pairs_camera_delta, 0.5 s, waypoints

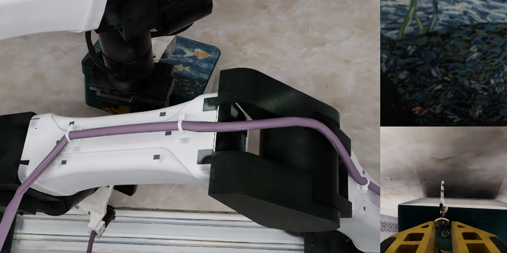R -78 15 666, 33 -26 91, -91 -35 23, 12. L -70 -17 669, 1 53 85, 97 21 -15, 23. Camera 709, 0 -37 -93

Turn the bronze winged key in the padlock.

R: position x=-1 y=-4 z=-1 rotation rx=+0.4 ry=-0.8 rz=+0.2 grip=-12 | L: position x=-2 y=+1 z=+0 rotation rx=-0.3 ry=-0.4 rz=+0.3 grip=-23
